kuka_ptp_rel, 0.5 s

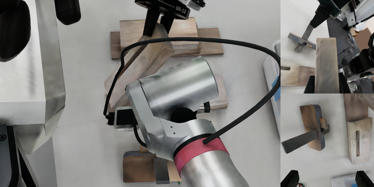R joints -109 -62 90 -132 101 -70 24, 269 -90 214, 11 6 -99, 24 97 8, 85. L joints -83 73 -89 -88 -14 -69 -13, 275 119 237, -42 -82 -39, -77 10 63, 28. Camera 161 -311 988, 7 37 -93, 98 -19 0

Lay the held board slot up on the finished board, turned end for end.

R: PTP_REL {A1 -3.34, A2 4.01, A3 0.17, A4 -3.33, A5 12.10, A6 6.93, A7 -25.79}
R: GRIP(85.8)
L: PTP_REL {A1 6.83, A2 5.90, A3 -1.35, A4 -5.10, A5 16.47, A6 13.60, A7 -15.41}
L: GRIP(13.0)
